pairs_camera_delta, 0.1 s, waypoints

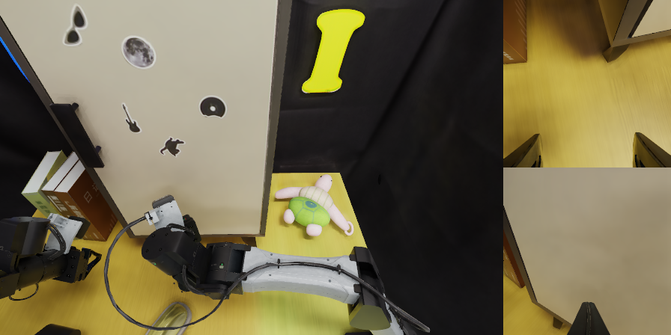R -203 121 595, -53 -39 75, 83 -40 39, 0. L -409 217 632, 10 14 99, 98 14 -12, 56. Camera 819, 2 -70 -72

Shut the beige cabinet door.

done
